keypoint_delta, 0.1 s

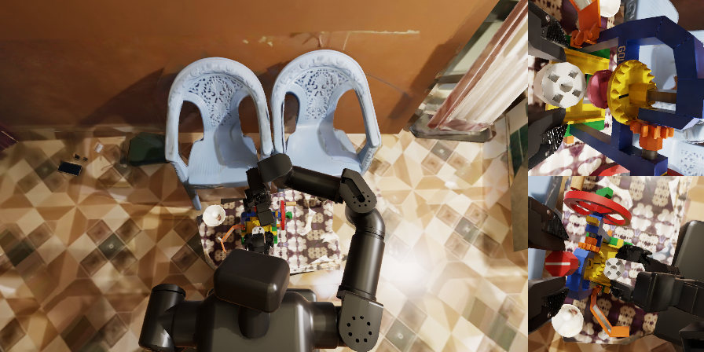R -36 1071 364, -1 100 -1, -95 -1 -30, 32. L -39 1282 314, -5 63 77, 100 -2 9, 59. Camera 1405, -1 90 43, 100 1 0

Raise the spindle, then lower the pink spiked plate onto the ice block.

R500496501467500489528500509 L502499507460502495543501502
